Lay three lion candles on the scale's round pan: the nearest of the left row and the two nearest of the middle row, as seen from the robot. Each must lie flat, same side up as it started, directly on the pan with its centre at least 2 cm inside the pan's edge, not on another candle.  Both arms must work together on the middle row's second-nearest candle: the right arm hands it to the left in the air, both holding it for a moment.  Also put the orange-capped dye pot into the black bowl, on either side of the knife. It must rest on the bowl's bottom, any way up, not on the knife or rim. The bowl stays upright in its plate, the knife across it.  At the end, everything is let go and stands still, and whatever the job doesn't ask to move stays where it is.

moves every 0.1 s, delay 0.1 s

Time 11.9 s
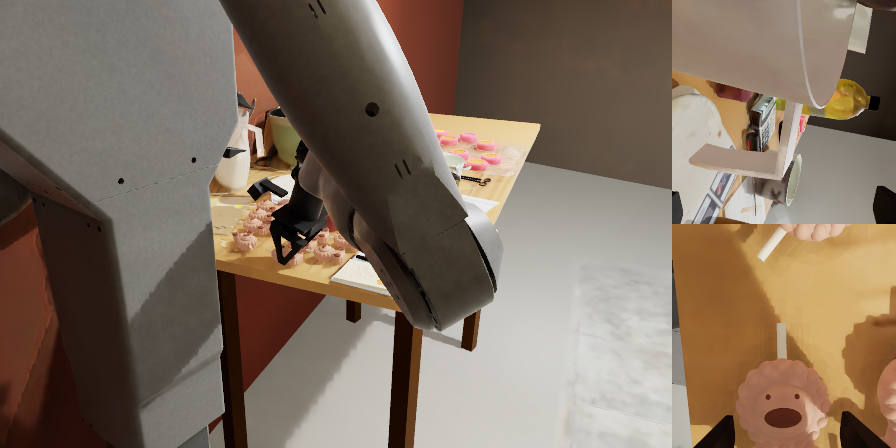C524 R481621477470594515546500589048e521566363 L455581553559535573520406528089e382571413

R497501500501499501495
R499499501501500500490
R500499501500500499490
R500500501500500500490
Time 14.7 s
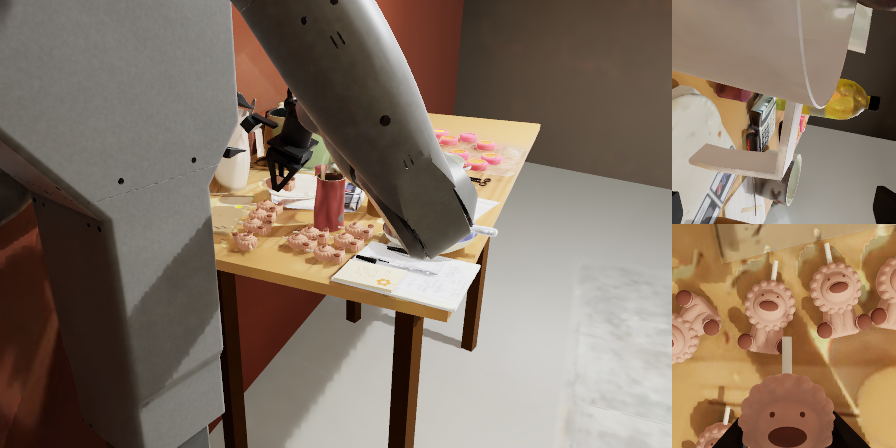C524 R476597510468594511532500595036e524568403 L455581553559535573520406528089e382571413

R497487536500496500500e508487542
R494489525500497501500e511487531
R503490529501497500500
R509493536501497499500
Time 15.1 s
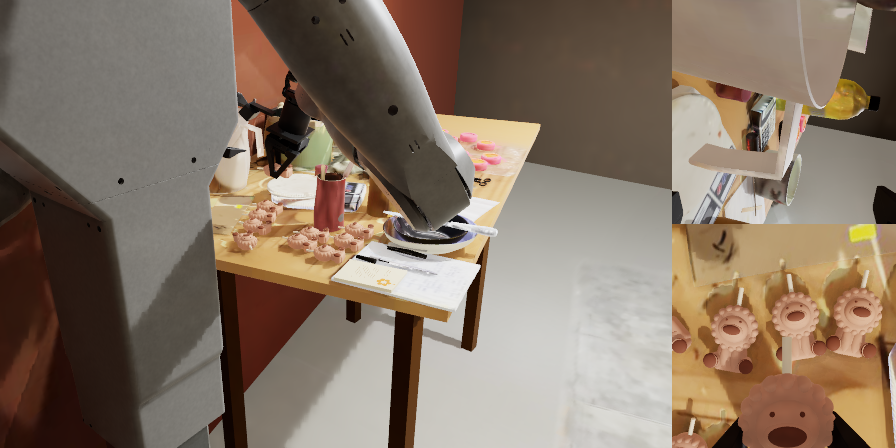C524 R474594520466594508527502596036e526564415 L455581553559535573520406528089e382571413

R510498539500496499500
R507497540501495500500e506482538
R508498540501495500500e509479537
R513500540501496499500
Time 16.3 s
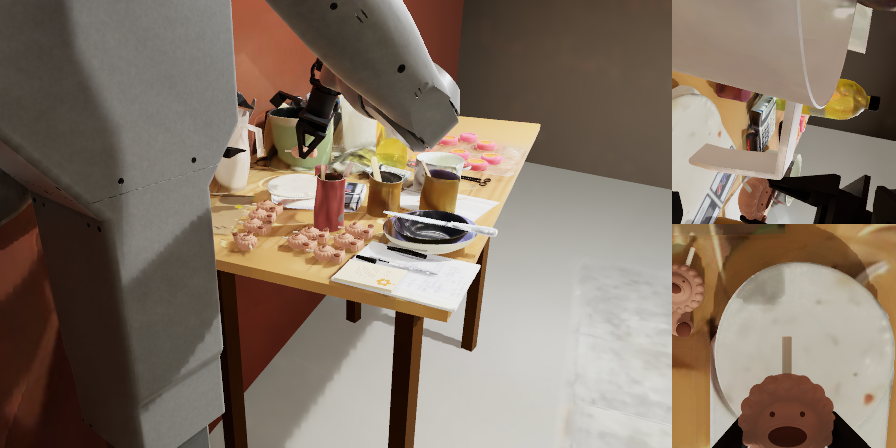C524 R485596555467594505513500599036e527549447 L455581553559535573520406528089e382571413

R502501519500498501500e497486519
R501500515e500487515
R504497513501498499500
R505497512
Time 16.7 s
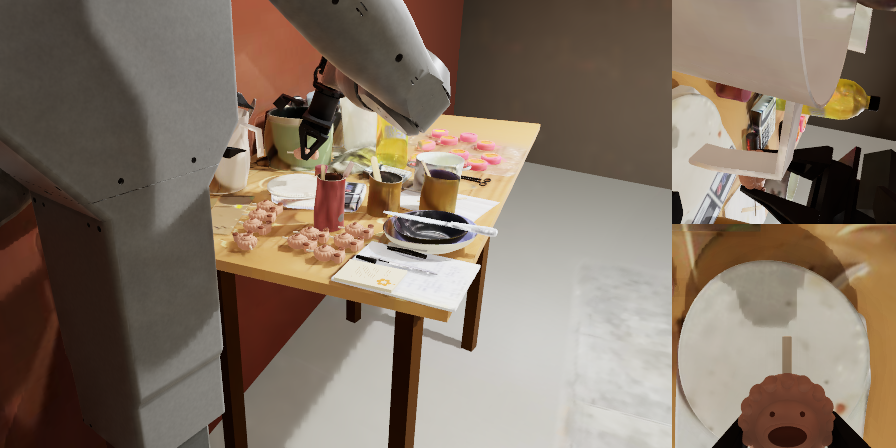C524 R486598561465594502510501599036e525545453 L455581553559535573520406528089e382571413

R503498510
R501499510
R501500509500499500500
R501499509
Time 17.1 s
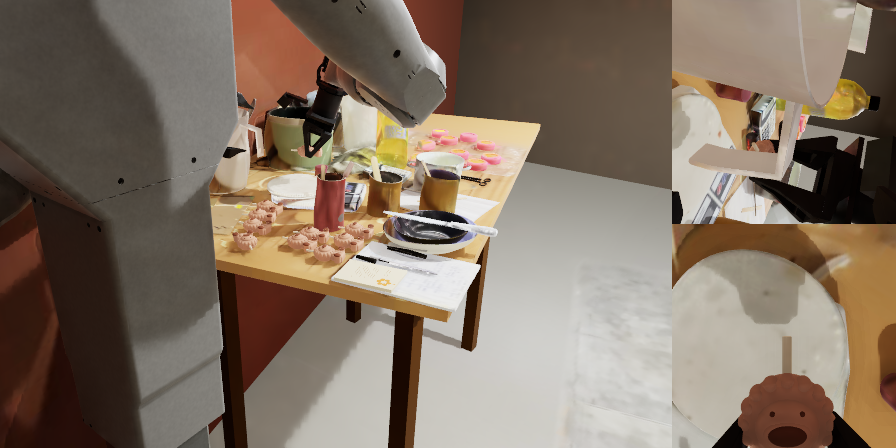C524 R487598564466594502510501600036e524543456 L455581553559535573520406528089e382571413

R501498508
R500498505e503493505
R500499502e504494503
R501498501
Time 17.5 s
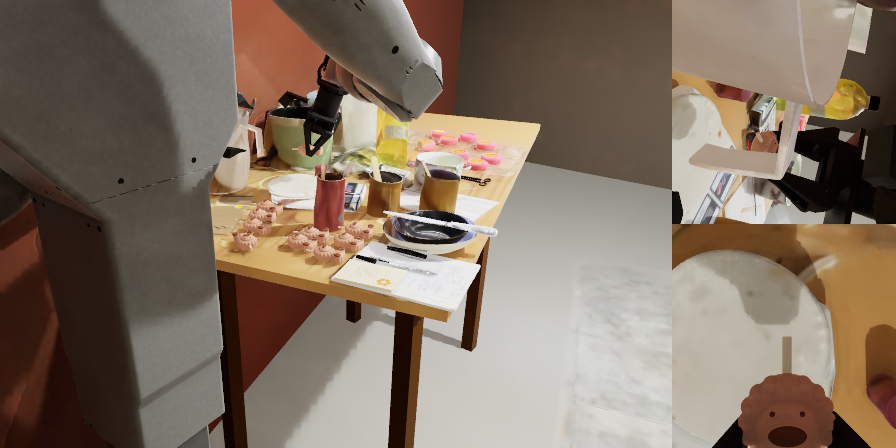C524 R487598567466594502509501600036e523542458 L455581553559535573520406528089e382571413

R502498501
R502499500
hold
hold
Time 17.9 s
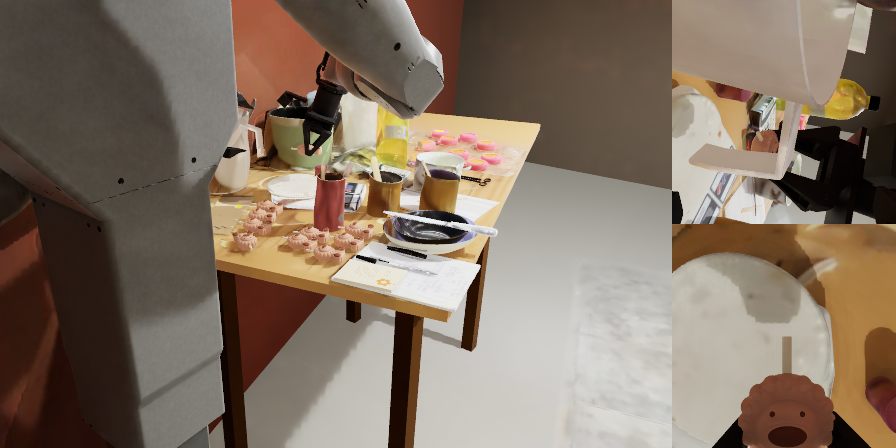C524 R487598567466594502509501600036e523541459 L455581553559535573520406528089e382571413

hold
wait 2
R496508500
R492516500
R489521498500499501500
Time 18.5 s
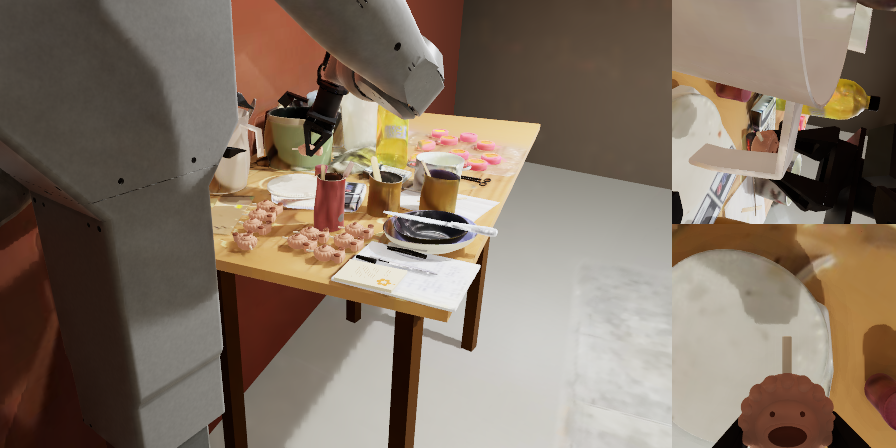C524 R488599567466594503510500600036e523542459 L455581553559535573520406528089e382571413

R487521497
R488517496
R492514498
R495512500
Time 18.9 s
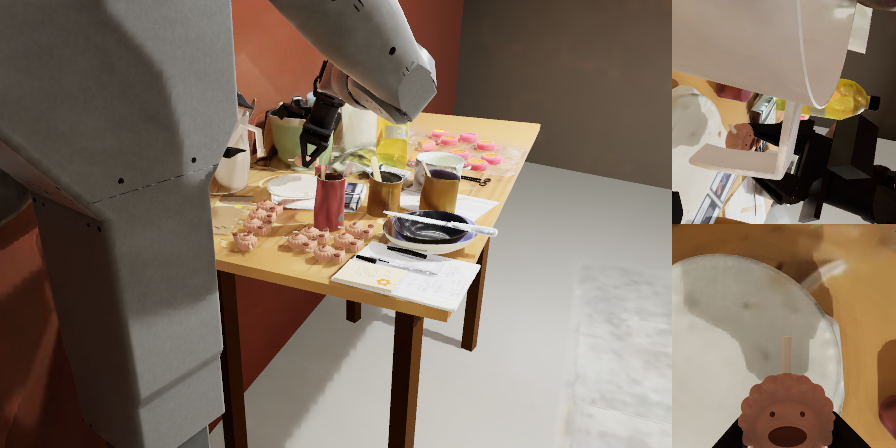C524 R485606566466594503509500600036e521543459 L455581553559535573520406528089e382571413

R496512500
R496507500
R496506500
R495507500
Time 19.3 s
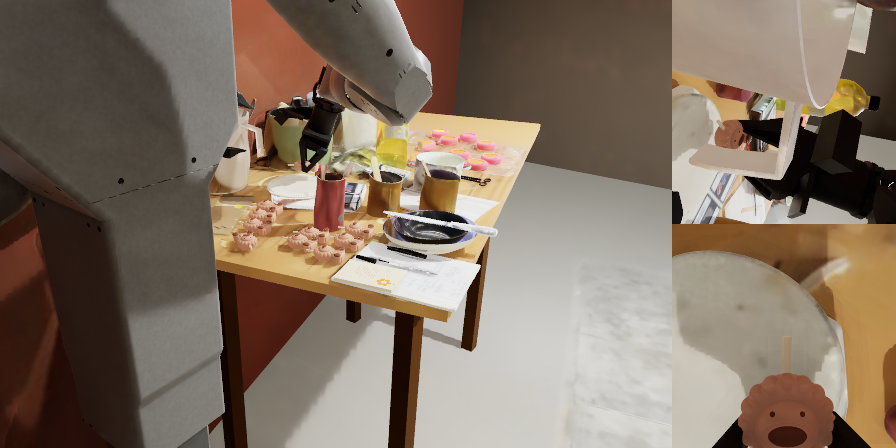C524 R485608567466594503509500600036e519544459 L455581553559535573520406528089e382571413

R495509500
R494510499
R495509499
R496505499500499500514
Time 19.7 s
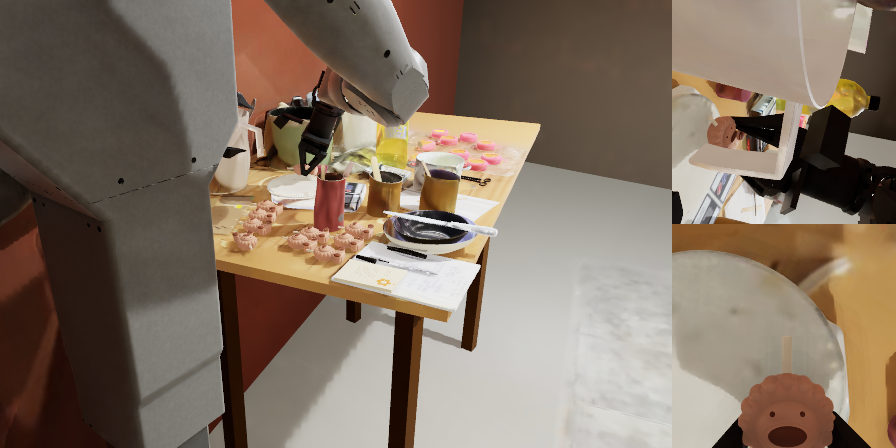C524 R484611567466594503509500600036e518544459 L455581553559535573520406528089e382571413

R497503499500500500512
R497501499500500500508
R497501499
R498502499
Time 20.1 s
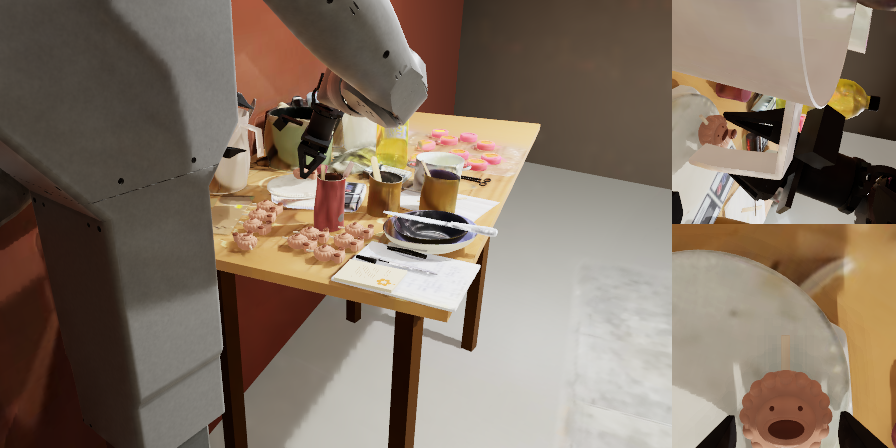C524 R484612567466594503509500600046e518545459 L455581553559535573520406528089e382571413

R498502499
R498502499
R498501500
hold
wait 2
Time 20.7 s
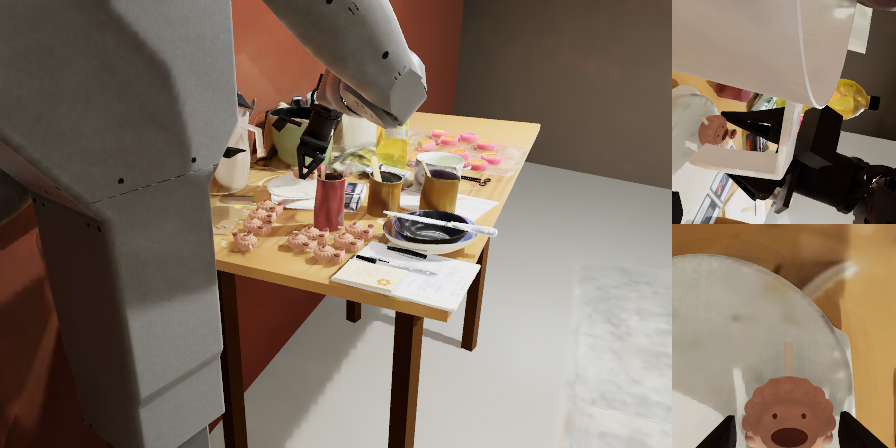C524 R483612567466594503509500600046e517545459 L455581553559535573520406528089e382571413

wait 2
R502495500
R504490500
R508478498
R512470496
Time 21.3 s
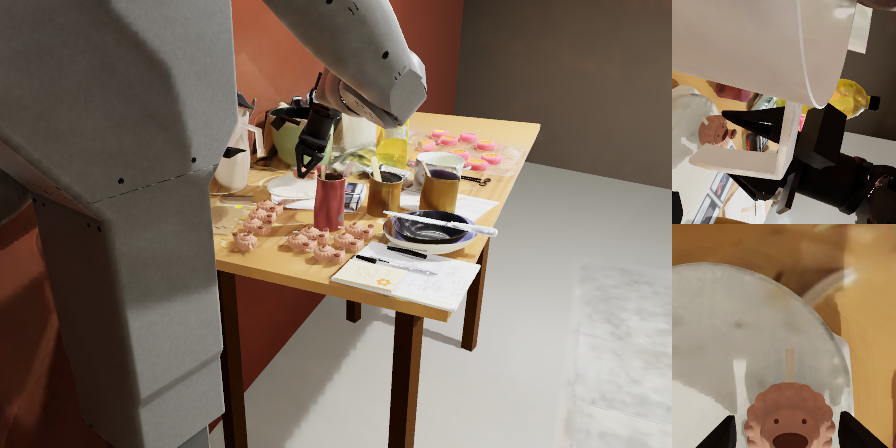C524 R482610566466594502508500600046e519545458 L455581553559535573520406528089e382571413

R514470484501502501500
R512471474502505503500
R507483462501505504500
R504495457499505504500
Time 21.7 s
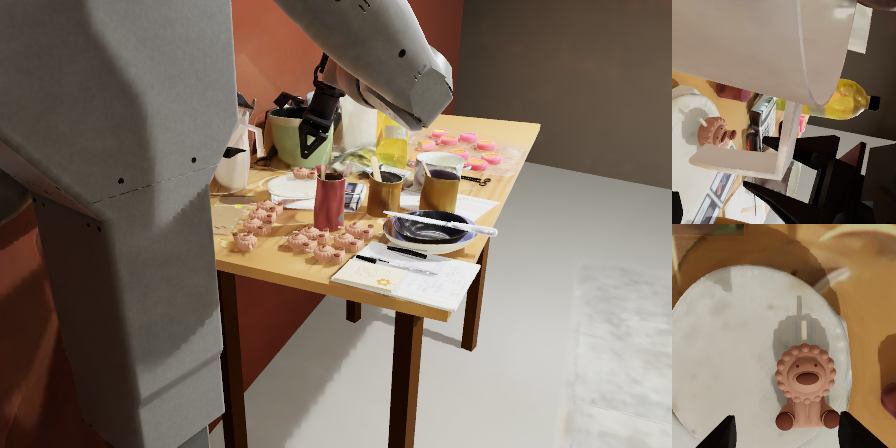C524 R485597561464593507512497599046e527545452 L455581553559535573520406528089e382571413

R499501455499504504500
R499501470499503503500
R499497473500503503500
R500494470501505503500
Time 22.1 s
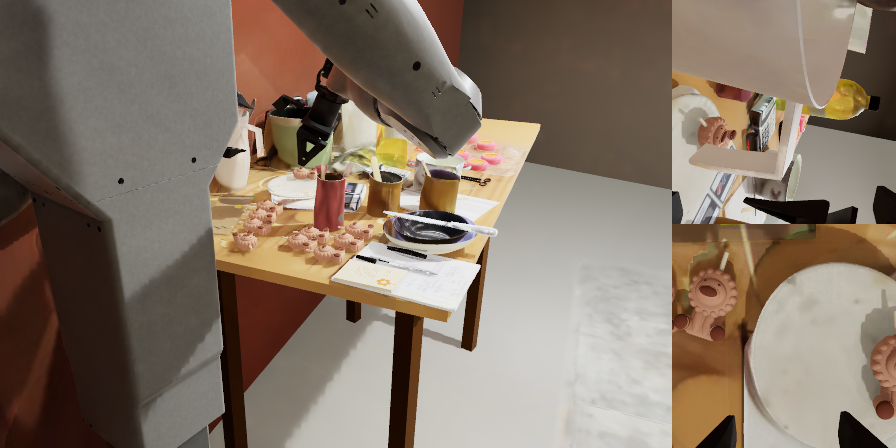C524 R485597546460591507516500599046e534550437 L455581553559535573520406528089e382571413

R498489463502504504500
R503496472500503502500e514503472
R502501470499504502506
R500496468500505503506
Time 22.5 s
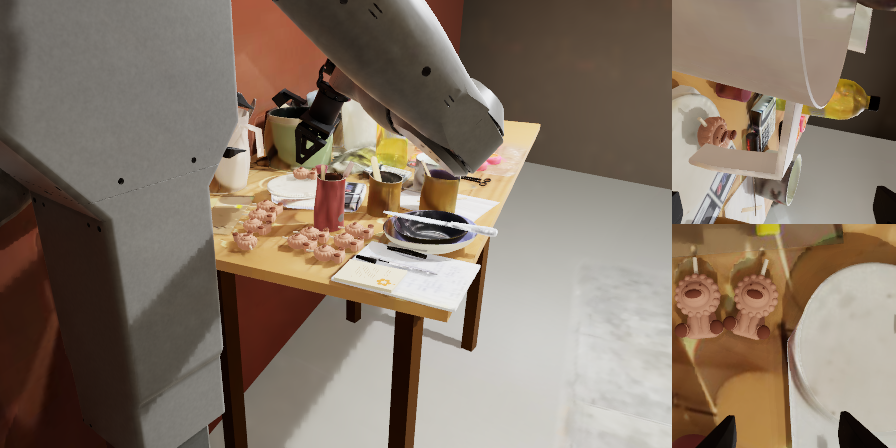C524 R485593536458590511522498598047e538552426 L455581553559535573520406528089e382571413

R495490461501504505500
R500498471500503502500
R502500471499503502500
R500495468500504503500
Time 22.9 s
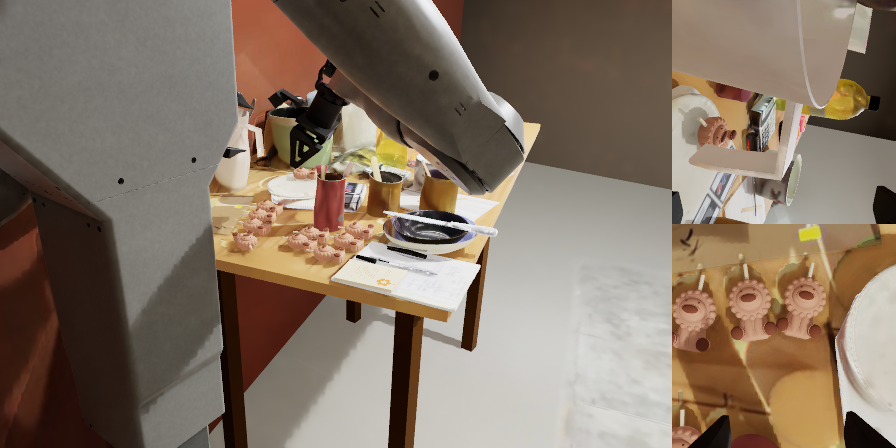C524 R483591525455588514527498596052e541554414 L455581553559535573520406528089e382571413

R496489462501504504500
R500497471500503502500
R501501470500504502500
R501498468501505503500
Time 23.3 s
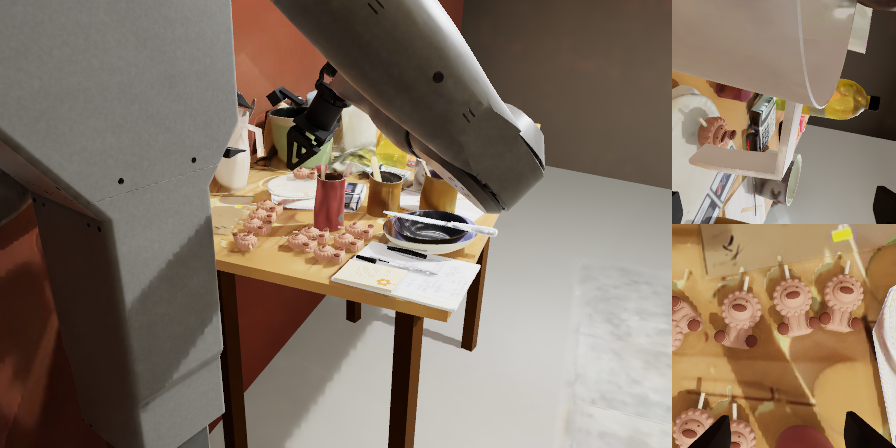C524 R483589514452586518531498595052e543555401 L455581553559535573520406528089e382571413

R496494460500504505500
R503508458499505504500
R507517462500506504500
R508520466499505504500e492502454
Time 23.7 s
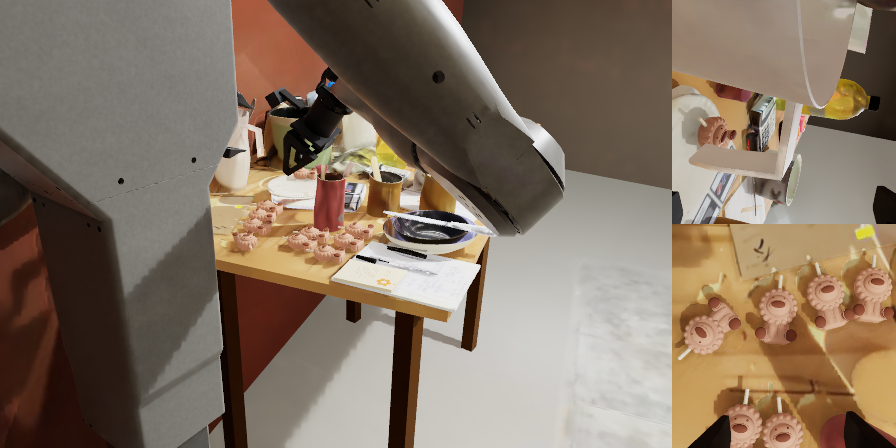C524 R483587502449583523538497593052e543556387 L455581553559535573520406528089e382571413

R509525469499504504500e491501458
R509527473500504504500
R509529472500504504500
R507521478498503502500
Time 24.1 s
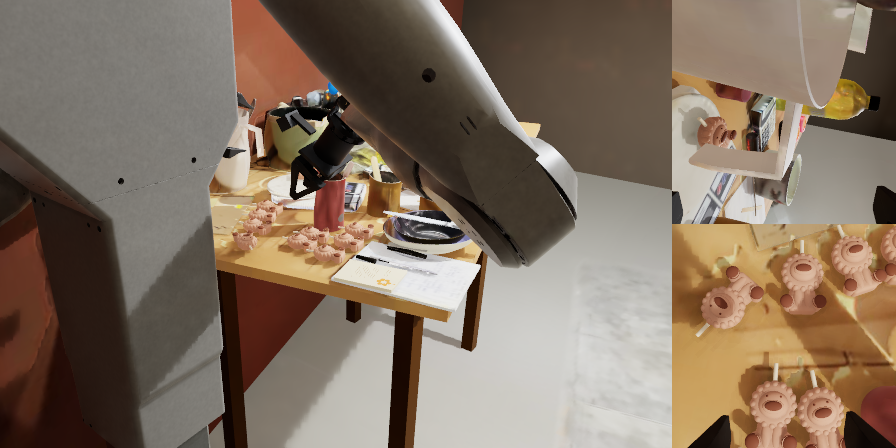C524 R486596492447580528544498590052e540556372 L455581553559535573520406528089e382571413

R509519482499503502500
R509516485500503502500
R509516486501503502500
R507518483499503502500
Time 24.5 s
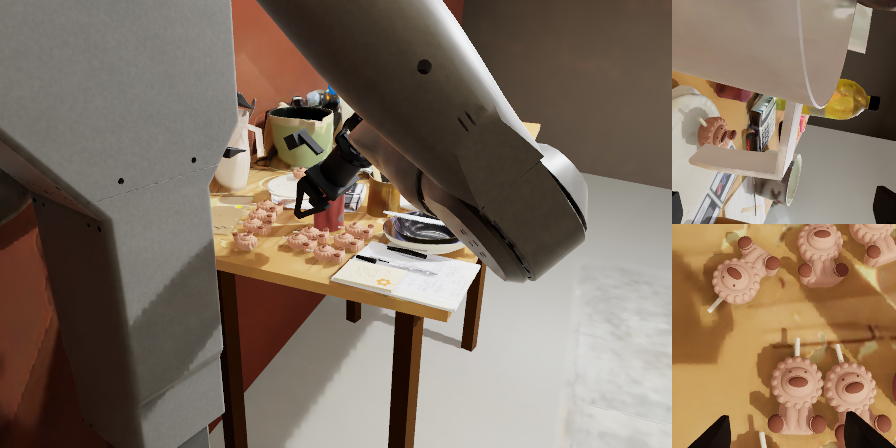C524 R489602486446578531547498588052e538554363 L455581553559535573520406528089e382571413

R505514486499502502500
R503510490
R505507493500501501500
R506506495
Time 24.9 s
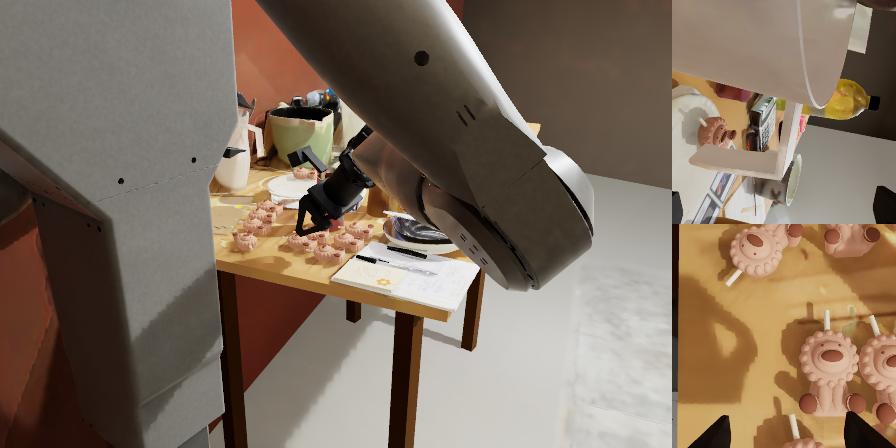C524 R490608481444577531549500587052e537553358 L455581553559535573520406528089e382571413

R506506495500502501500
R504507493
R502507492
R502505494
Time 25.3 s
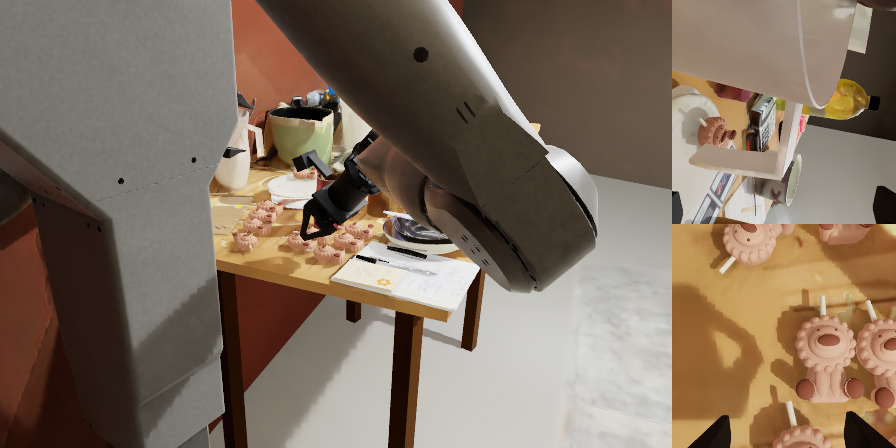C524 R492609480444576533550500586052e537553356 L455581553559535573520406528089e382571413

R503502498
R502501499
R502500499
R502500499
R502500499
hold
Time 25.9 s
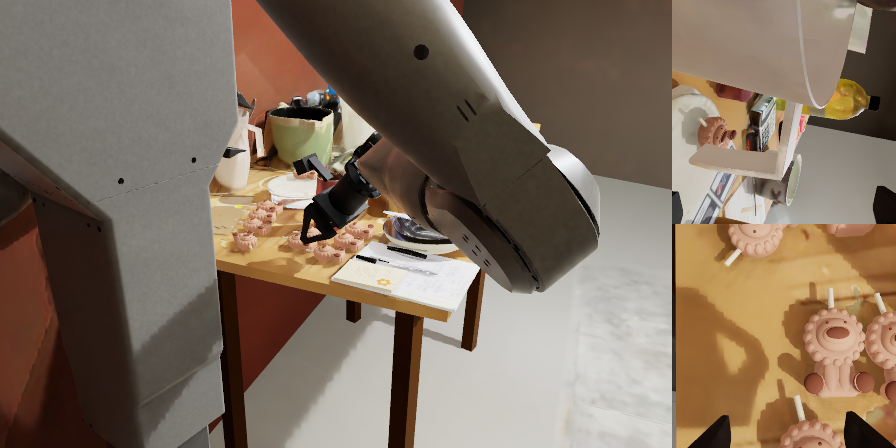C524 R492610479444576532550500586052e537552355 L455581553559535573520406528089e382571413

hold
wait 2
R494505504
R488509508
R485510512
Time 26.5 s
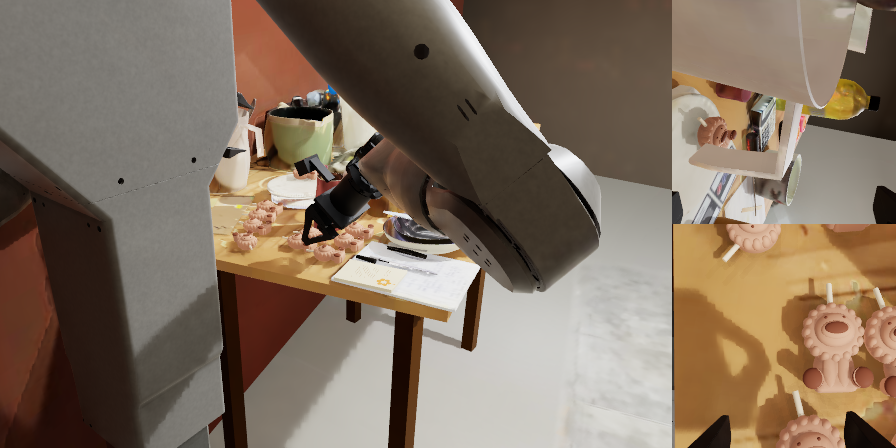C524 R492611479445577533551500586052e537553355 L455581553559535573520406528089e382571413

R479510512500499501500
R488508510
R498508507
R501509503
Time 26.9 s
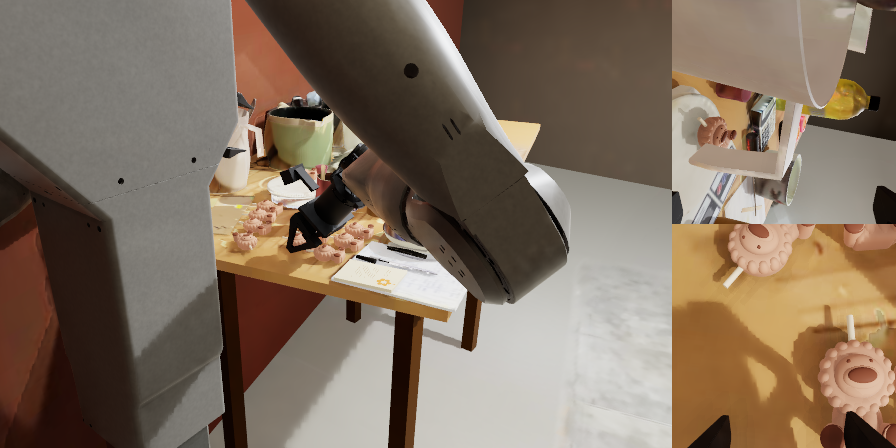C524 R485616481443576531550502587052e533557359 L455581553559535573520406528089e382571413

R502510502
R500508497
R498507491
R496506488
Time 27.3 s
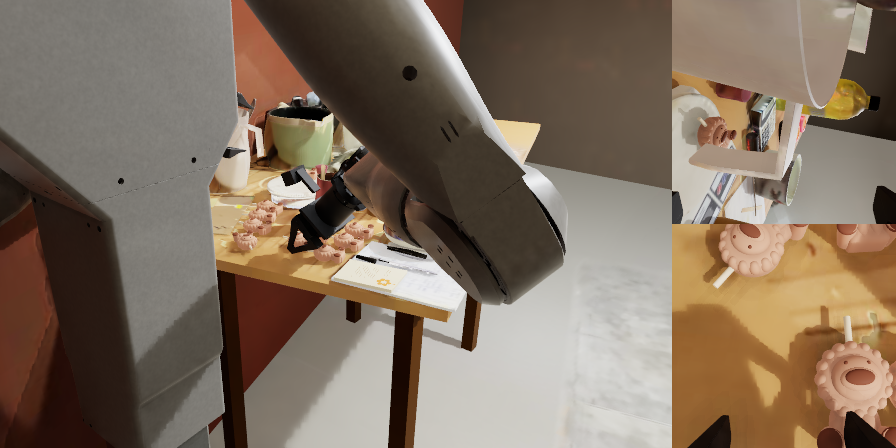C524 R486617483443575533550500587052e533557359 L455581553559535573520406528089e382571413

R493505483
R492505481
R491505481
R494493486
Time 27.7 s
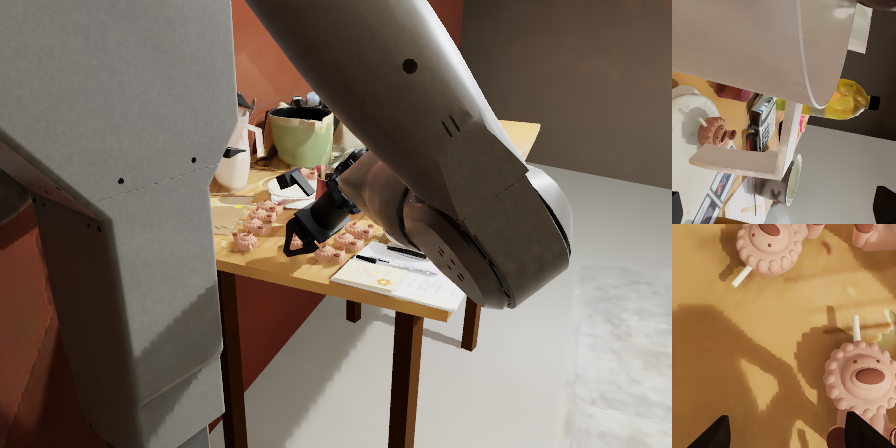C524 R484617479444575535551498586052e533556355 L455581553559535573520406528089e382571413

R496481490
R508483501
R515490509
R519498511
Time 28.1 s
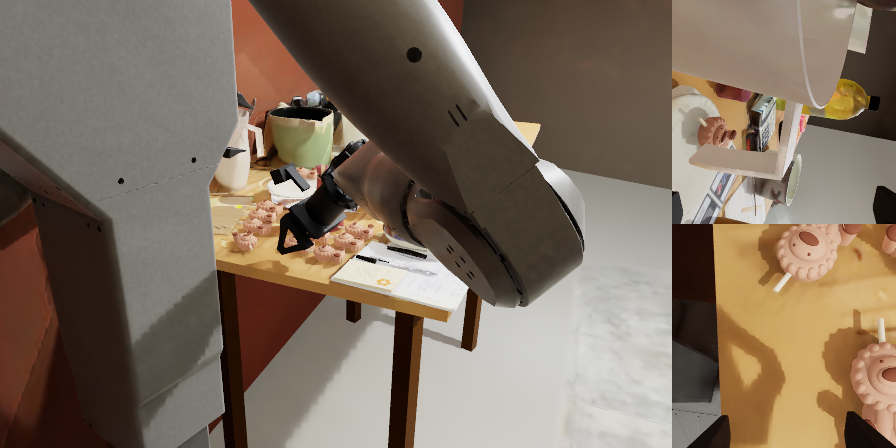C524 R483613475443576531550502587052e534554353 L455581553559535573520406528089e382571413

R513499508
R508498506
R508498505
R509498506
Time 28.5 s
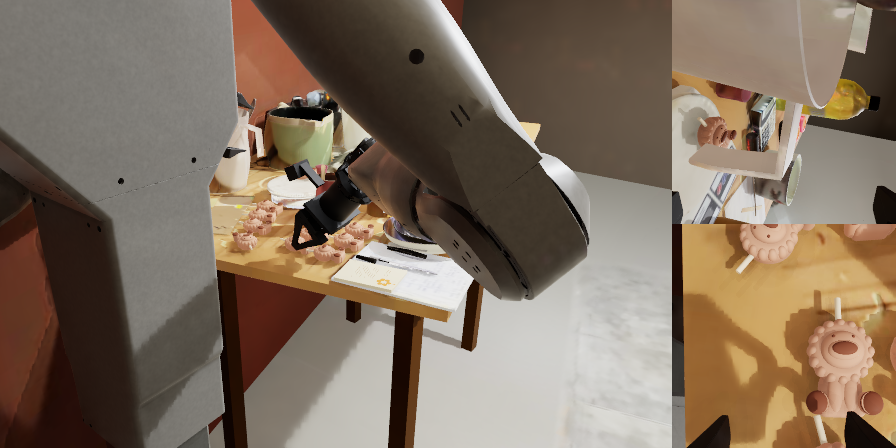C524 R488613478444576532551501586052e535554355 L455581553559535573520406528089e382571413

R508498506
R507498506
R507498506
R507498506
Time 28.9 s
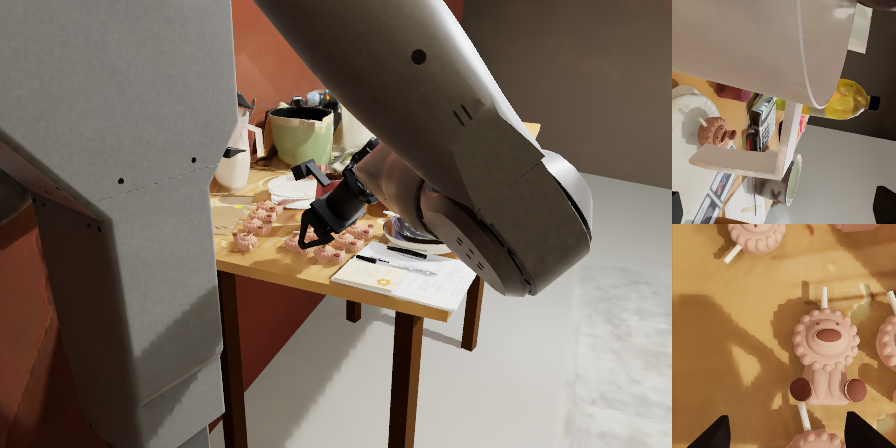C524 R491613479444577532550501586052e536553356 L455581553559535573520406528089e382571413

R505498504
R503499503
R500499502
hold
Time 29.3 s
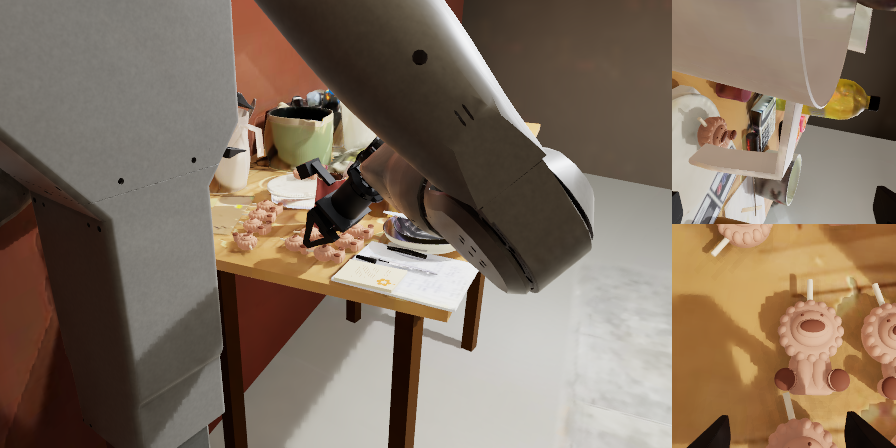C524 R493613480444577532550501586052e537554357 L455581553559535573520406528089e382571413

R499499501
R500499501
hold
R500502507500501501500
R499506514500503501500
R495511514500503500500
R491511510
R491510506
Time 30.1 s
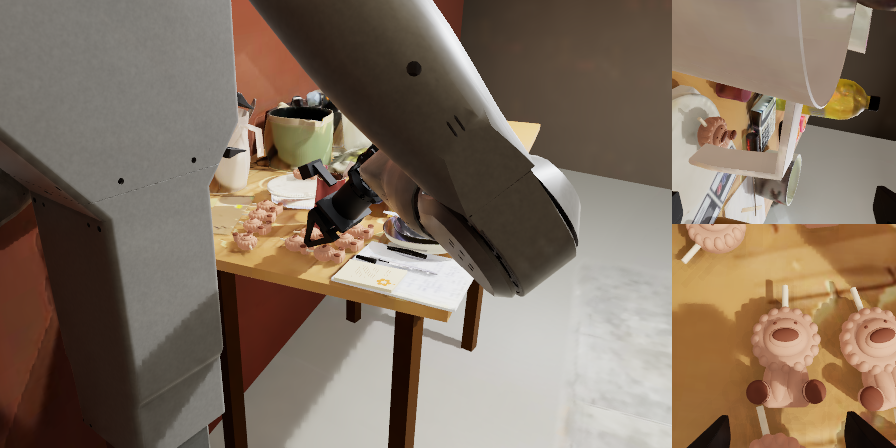C524 R493615484444576533553501585052e535556360 L455581553559535573520406528089e382571413

R495507503
R497505504
R497505503
R497506504
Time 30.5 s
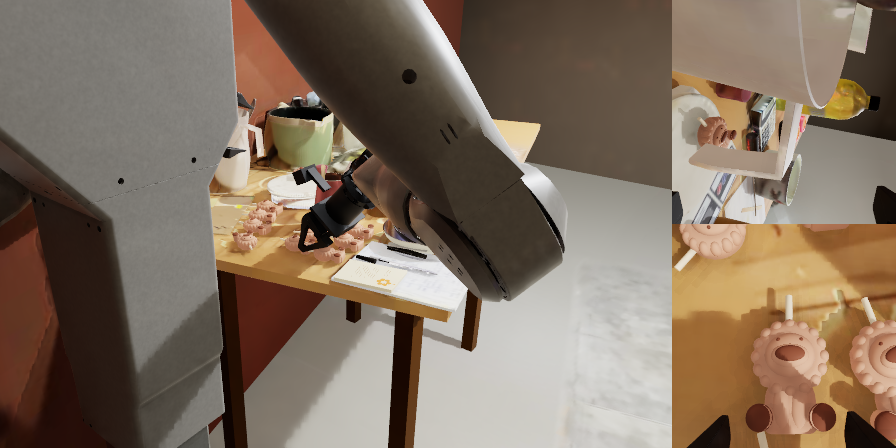C524 R491617485444576533553502585052e533558361 L455581553559535573520406528089e382571413

R495507503
R495507504
R496505503
R498502502501500500495
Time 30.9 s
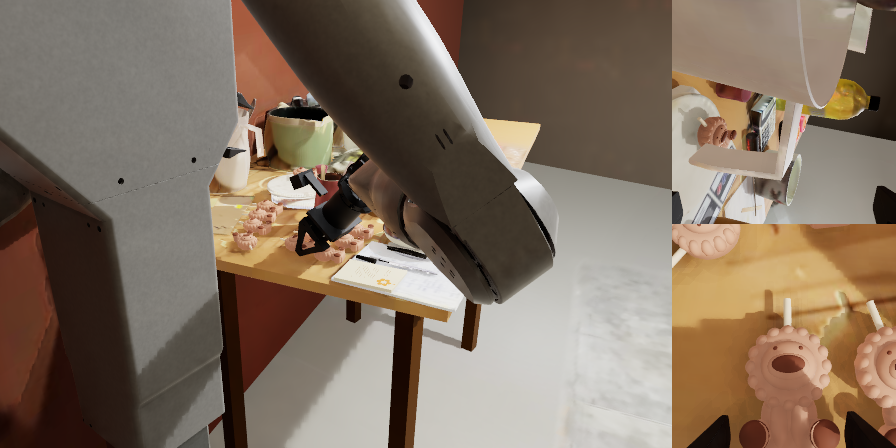C524 R489620486444576533553502585052e532559362 L455581553559535573520406528089e382571413

R499501502501500500495
R500501501500500500490
R500501500500500500490
R500500500500500500490
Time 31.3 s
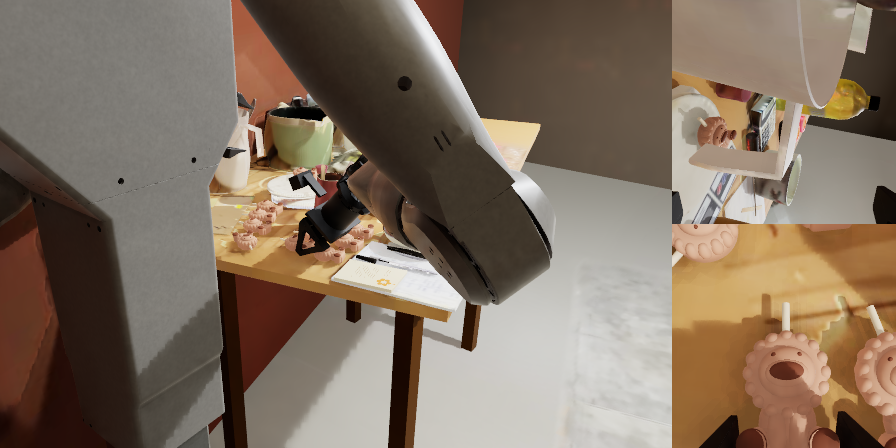C524 R489620487444576533553501585041e532559362 L455581553559535573520406528089e382571413

R500500500500500500490
R500500500500500500490
R500500500500500500490
R500500500500500500495
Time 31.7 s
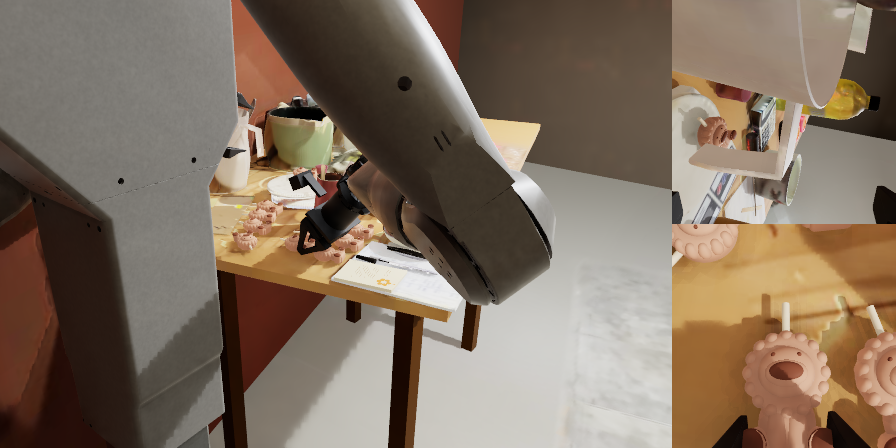C524 R489620487444576533553501585036e532559363 L455581553559535573520406528089e382571413

R500500500500500500495
R499500500500500500495
R500500500500500500505
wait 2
R499498501
R497497502
R497486503
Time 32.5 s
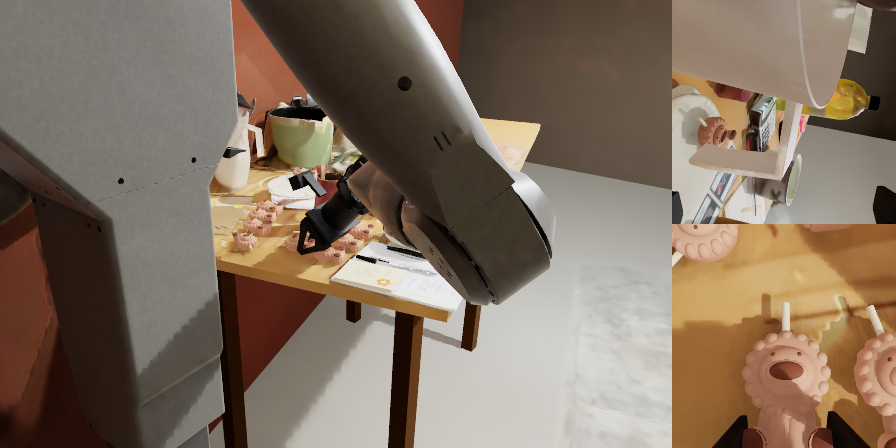C524 R489620487444576533553501585036e532559363 L455581553559535573520406528089e382571413

R497476504
R497464506501494499500
R500460508501490497500
R505460514501485495500
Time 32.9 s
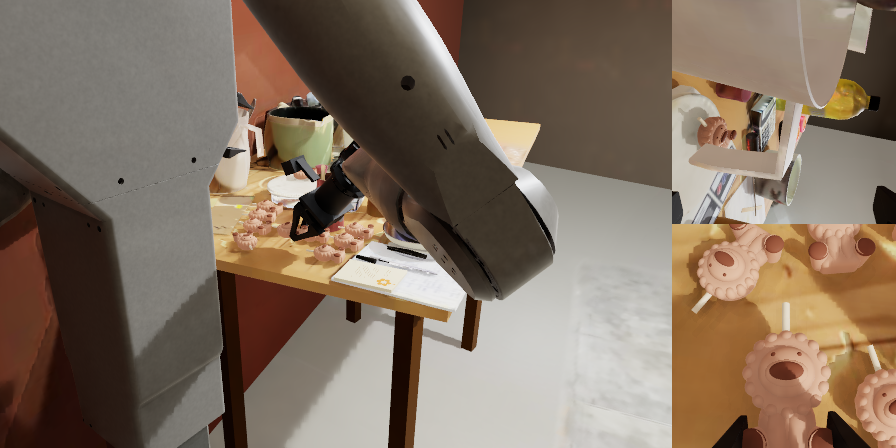C524 R485612487442576529548503588036e534559365 L455581553559535573520406528089e382571413

R505461518501482495500
R504463520501481495500
R503474516501488497500
R502473517502487497500
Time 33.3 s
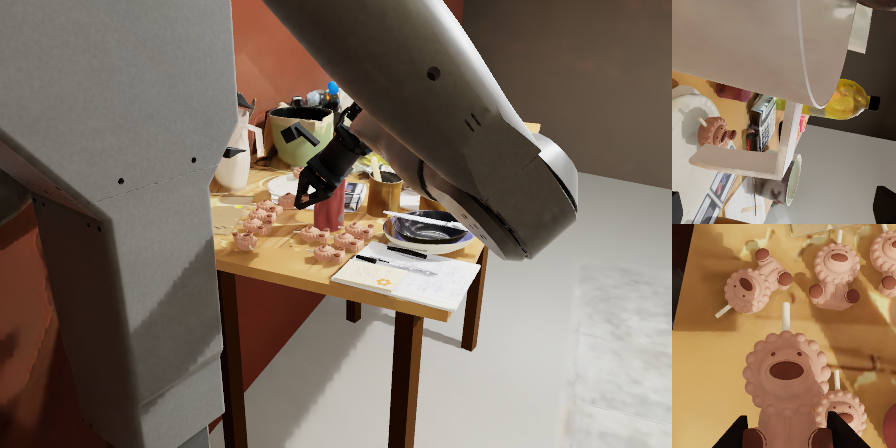C524 R487598492442579517528500596036e542555377 L455581553559535573520406528089e382571413

R501476519500483496500
R499476524499480496500
R501474539502480496500
R501476543503480496500
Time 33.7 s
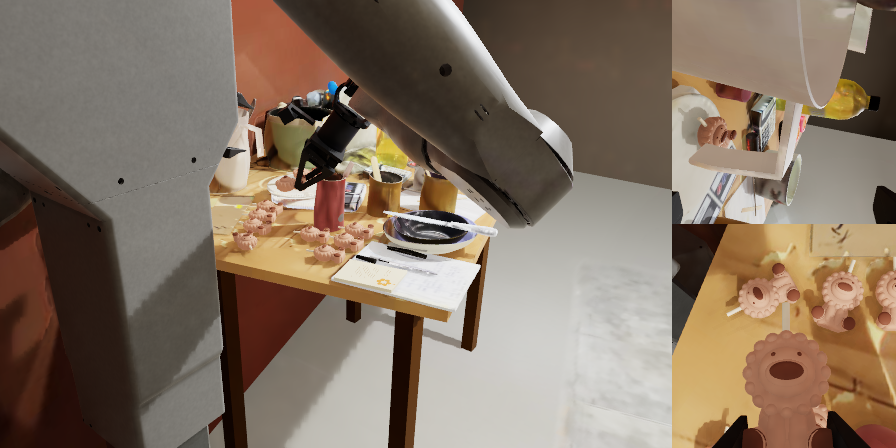C524 R486591497442582501504502600036e545553392 L455581553559535573520406528089e382571413

R501480542502481495500
R498484536501483496500e510477557
R498487526501487498500e514474543
R502489521500489498500e514473536
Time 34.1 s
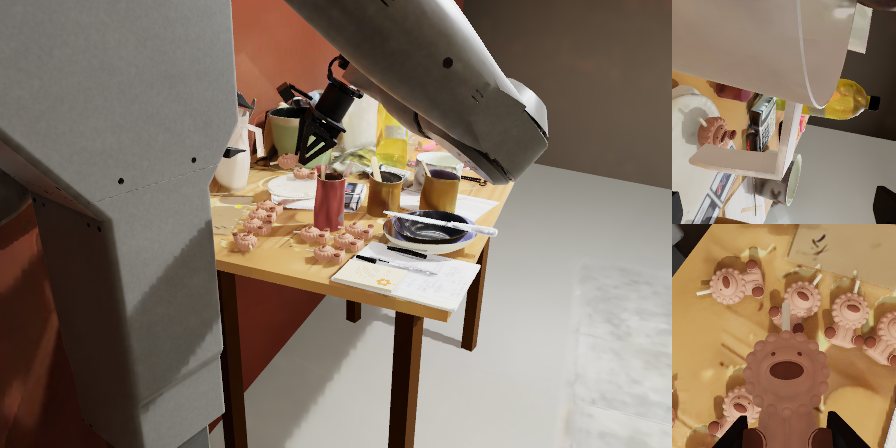C524 R485585511447584489480500598036e547549414 L455581553559535573520406528089e382571413

R507489521501491497500
R505488520501493497500
R499491514501493498500e508479524
R498494511500494499500e511476521
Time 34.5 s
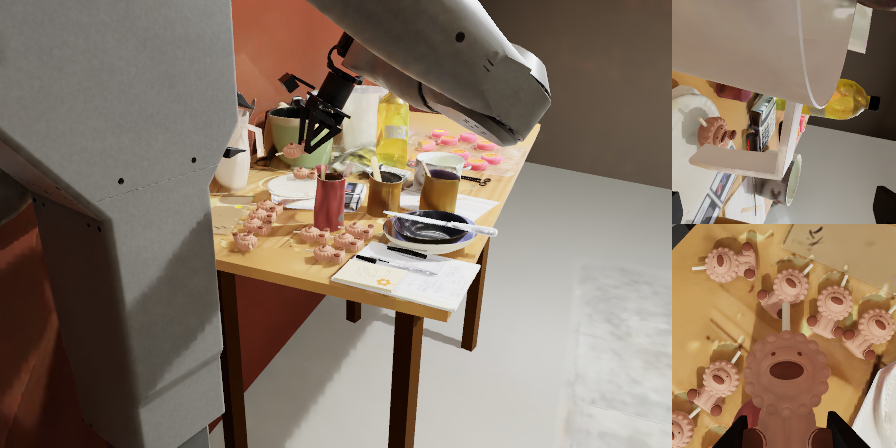C524 R487581517452586484468500595036e550541425 L455581553559535573520406528089e382571413

R501497507500496499500
R506493511501497499500
R504493510501497499500e508480514
R501497508500496499500e509477516
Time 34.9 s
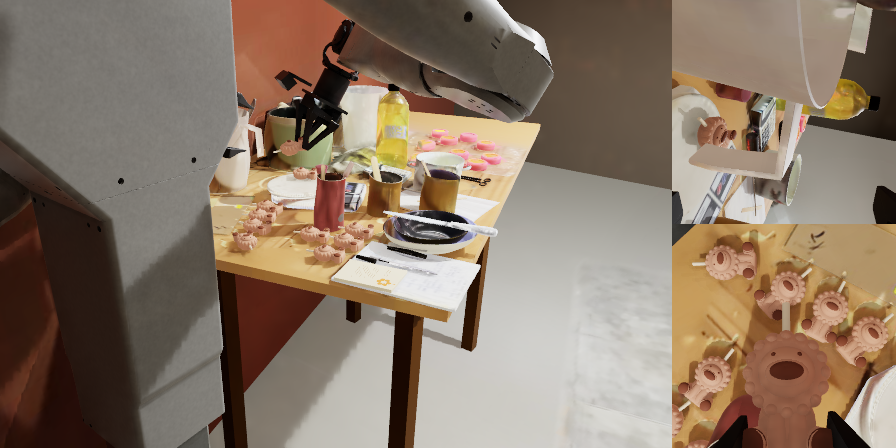C524 R486581520454586480462501593036e552536430 L455581553559535573520406528089e382571413

R501495508500496499500
R502492508
R501496504e503493504
Re503495500
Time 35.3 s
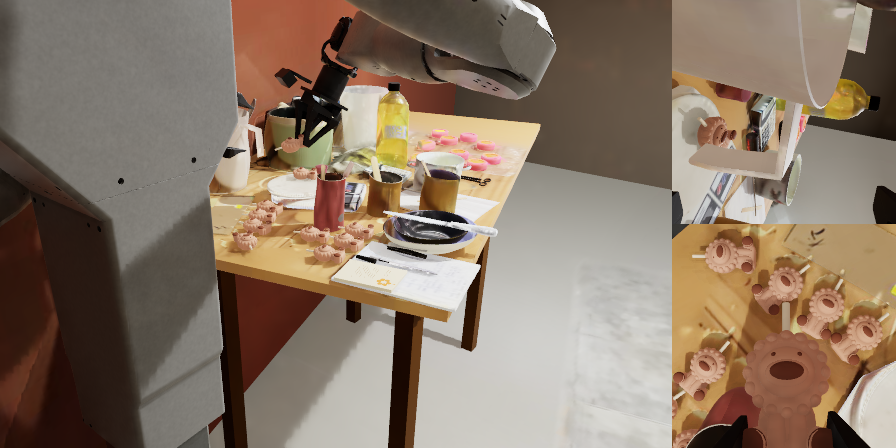C524 R486580522455587478459501591036e554530435 L455581553559535573520406528089e382571413

hold
hold
hold
hold
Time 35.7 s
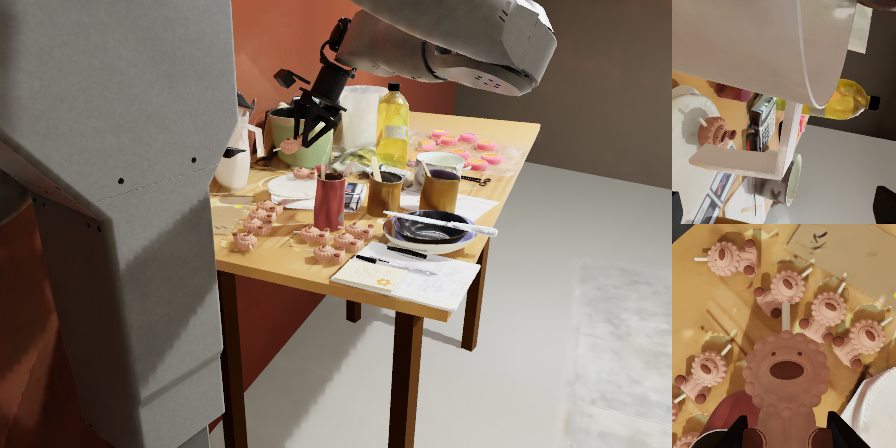C524 R485580521455587477458502591036e554530435 L455581553559535573520406528089e382571413

Le500500499
L499498500503500502500e499499499
L498496501506500504500e498499498
L498493501509501506500e496499498
L498491500511502507500e495499498
L497489500513502509500e494498497
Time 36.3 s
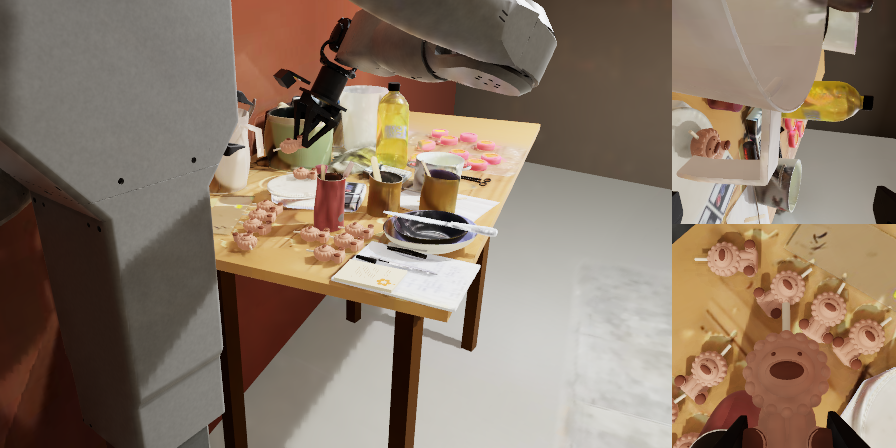C524 R485580521455587477458502591036e554530435 L454578554557531576525405519089e382571412

L498488498515503510500e493498496
L501485496517505511500e492497496
L503485493518506512500e491497495
L505485491519507513500e491497495
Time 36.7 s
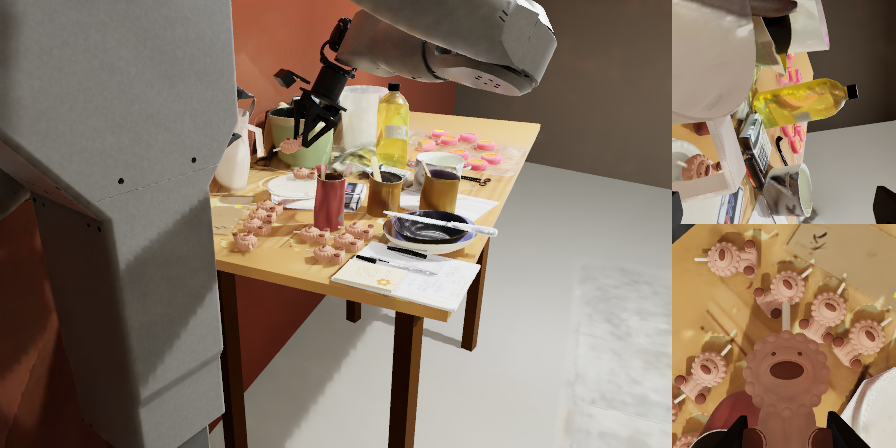C524 R485580521455587477458502591036e554530435 L454572554557521579539408496089e380570411

L507485488519508514500e491496495
L509486485520510515500e490496495
L512487481520511515500e490496495
L514491478519512516500e489496494
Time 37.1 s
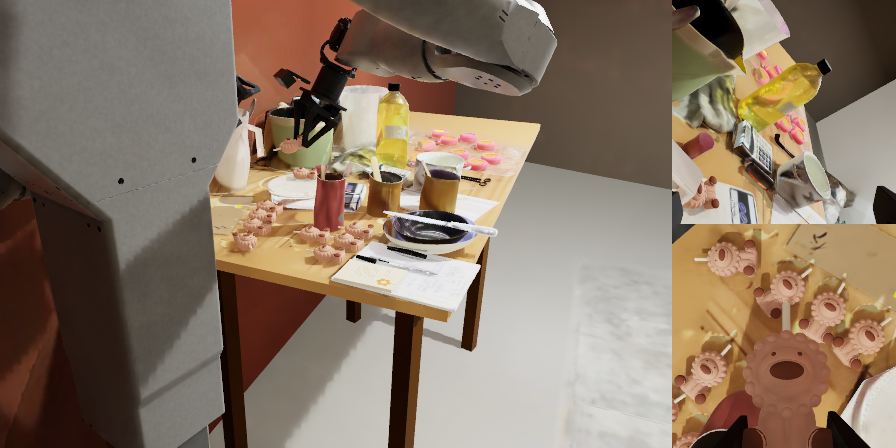C524 R485580522455587477458502591036e554530435 L457566549563511577554423466089e377569409

L515495475518513517500e490495494
L514498474517514517500e490495494
L514502472516515517500e490495495
L513506471514515517500e490495495
